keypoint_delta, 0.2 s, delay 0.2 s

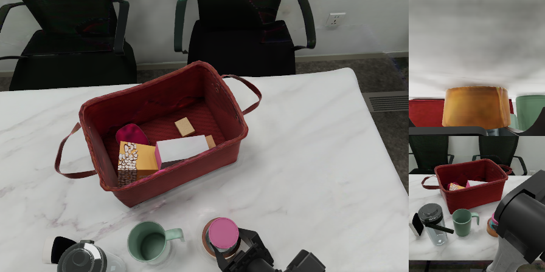R 41 708 111, -50 64 58, -75 0 -66, 58. Camera 765, -1 88 47, 100 1 0

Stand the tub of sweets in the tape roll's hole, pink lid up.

R500500500512499511488499490
